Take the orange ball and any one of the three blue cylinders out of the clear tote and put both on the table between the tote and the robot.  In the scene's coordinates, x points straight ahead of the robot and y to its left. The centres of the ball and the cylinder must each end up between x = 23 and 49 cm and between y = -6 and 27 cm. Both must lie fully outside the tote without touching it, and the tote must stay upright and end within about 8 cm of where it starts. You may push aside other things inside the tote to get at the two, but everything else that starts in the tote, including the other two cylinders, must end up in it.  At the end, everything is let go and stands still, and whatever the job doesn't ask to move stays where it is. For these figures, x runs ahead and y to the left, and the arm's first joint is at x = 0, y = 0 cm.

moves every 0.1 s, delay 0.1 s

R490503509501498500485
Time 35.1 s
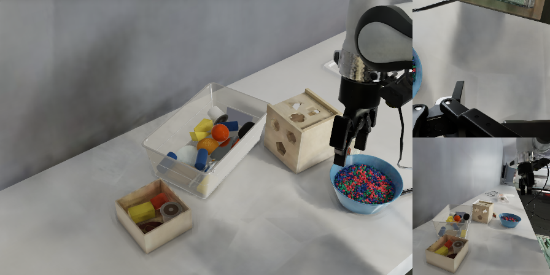C540 R573681446497596473438477425088e653614374

R480507519501497500485
R469510528502495500487
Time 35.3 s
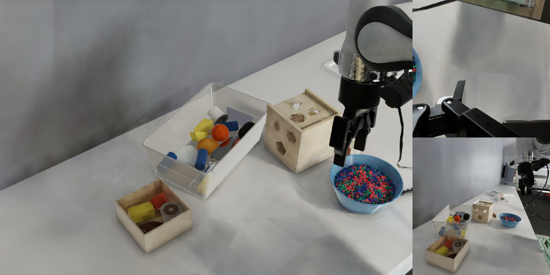C540 R572682447497596474438477425081e652613375

R462511534503493500500
R460510536503492500500
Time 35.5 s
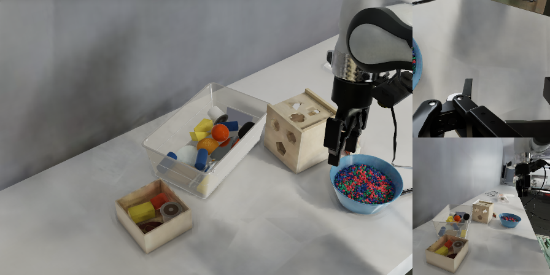C540 R569684450496597475439478424073e650611378

R459510537503491500500
R459509538503490500500
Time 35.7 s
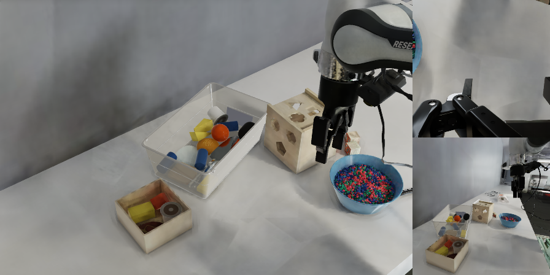C540 R563686455497597476442479422073e645609383

R459509539504490500500
R469505530503492499500
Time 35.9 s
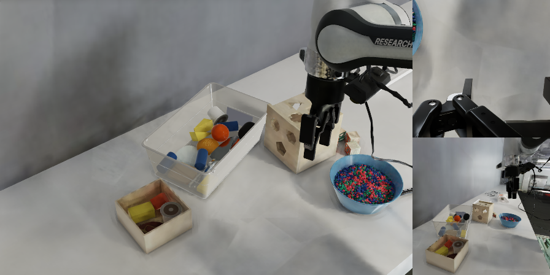C540 R558688460497597477445479419073e640606388

R470506530504492499500
R468506533505491500500
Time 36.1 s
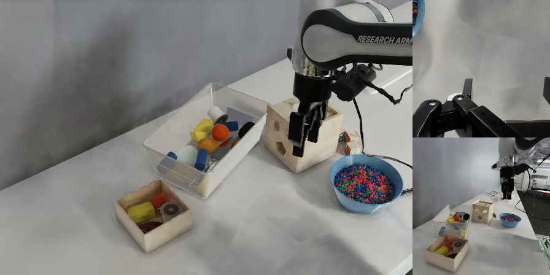C540 R553689463498597477448480417073e636605392

R465507537506489500500
R472505529505491499500
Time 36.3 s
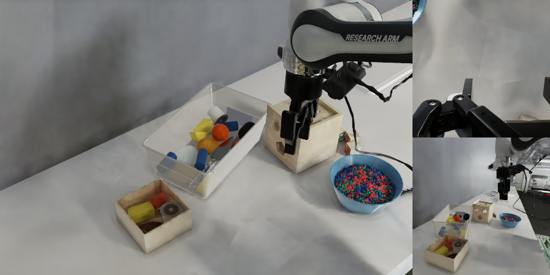C540 R549690467498598479451481415073e632604396

R471507531505491499500
R468507533505490499500
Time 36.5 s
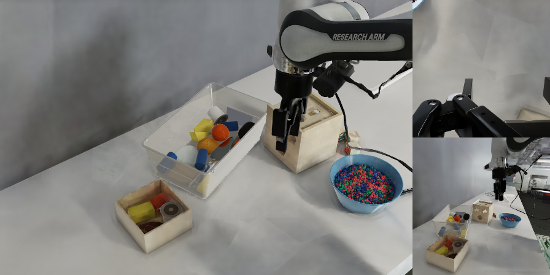C540 R545692471499598481454482413073e628604399

R464508537506489500500
R471506530505491499500
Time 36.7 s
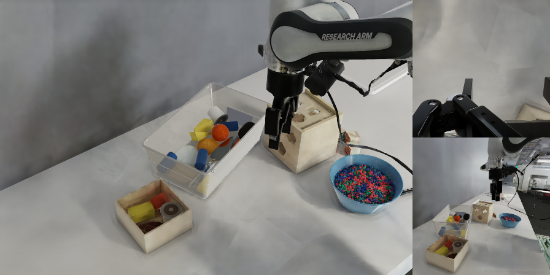C540 R541693475499598482457484411073e625604402

R470507531505491499500
R468508534505490500500
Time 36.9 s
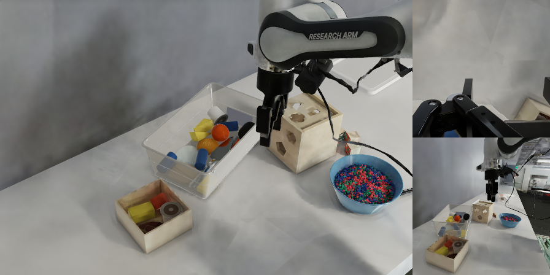C540 R537694478499599484461485409073e621604406

R464508537506489500500
R471506530505491500500
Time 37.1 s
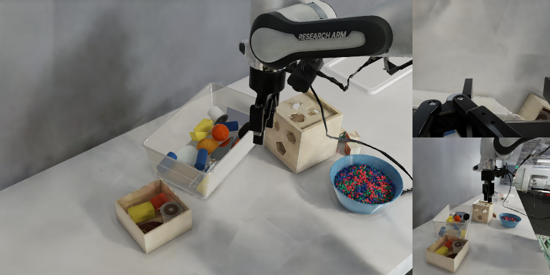C540 R533696482499599486464486408073e617604409

R470508531505491499500
R467508533506490499500
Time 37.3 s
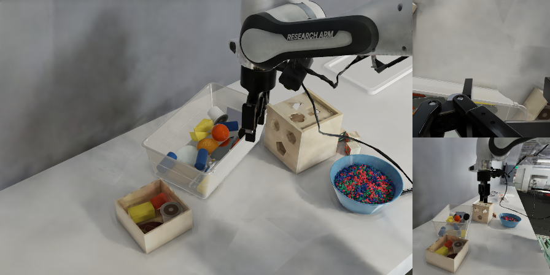C540 R529697486500599487468488406073e613605412

R463509537506489500500
R470507530505492500500
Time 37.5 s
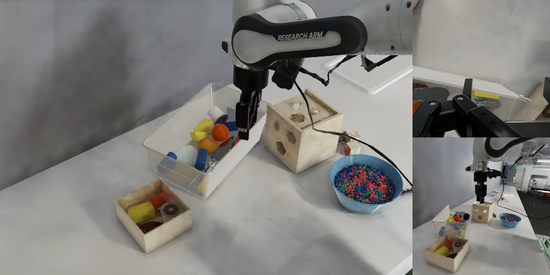C540 R525698490500599489471490405073e610606415

R469510531505492500500
R468512533505491500500
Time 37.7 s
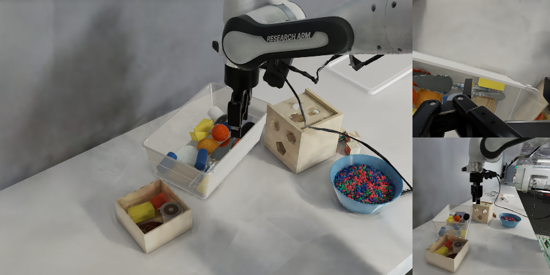C540 R521700493500600491475491404073e606608418

R464514536506490500500
R471511530505492499500
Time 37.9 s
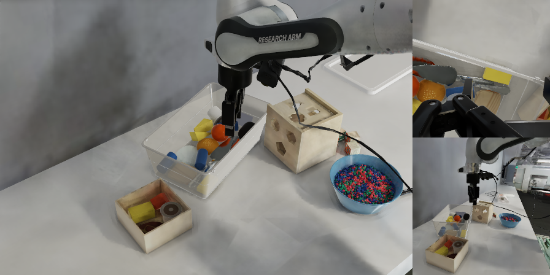C540 R517702497500600492478492403073e602609421

R471516530505492499500
R470519530505492500500
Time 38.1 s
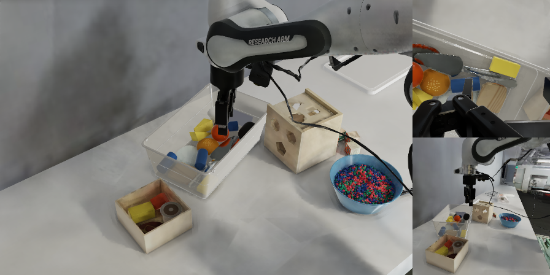C540 R513704501500600494481494402073e598611424

R467523533505491500500
R474518527504493500500
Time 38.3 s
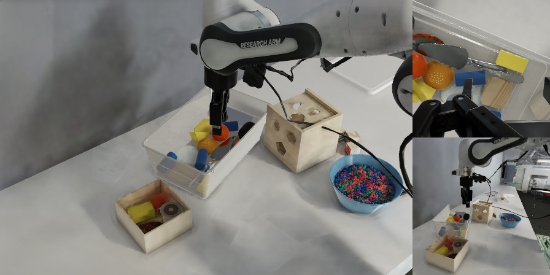C540 R509707504500600495484495401073e595613427

R476523524504494499500
R479525521504494500500
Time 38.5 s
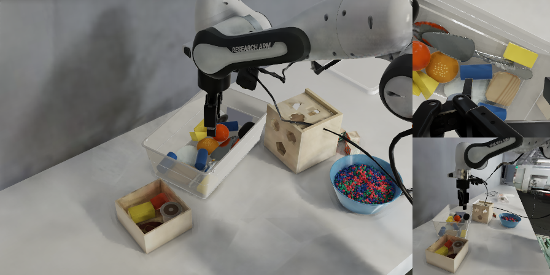C540 R506711507500600496486496401073e592616430

R481526519504494500500
R483524517504495500500
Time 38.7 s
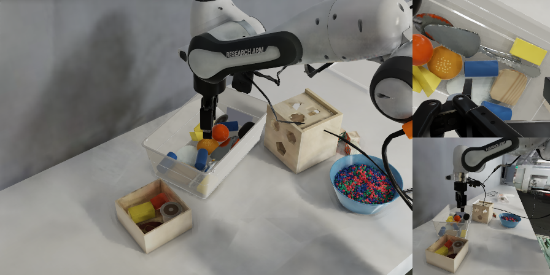C540 R504715509500600497488497401073e589618432

R487516515503496500500
R490513512503496500500
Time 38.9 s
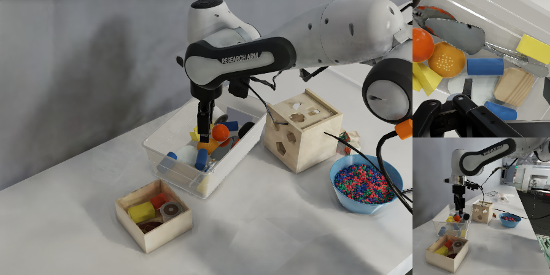C540 R502719511500600497489497401073e587620433

R492510510503497500500
R494510508503497500500
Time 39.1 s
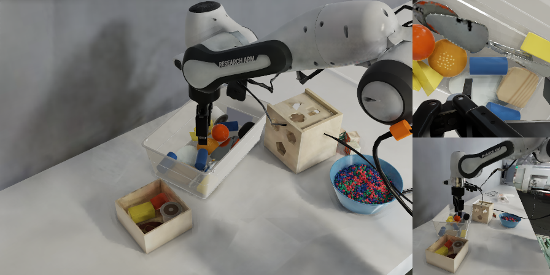C540 R501721512500600498490498401073e586621434

R495510507502498500500
R495509506502498500500
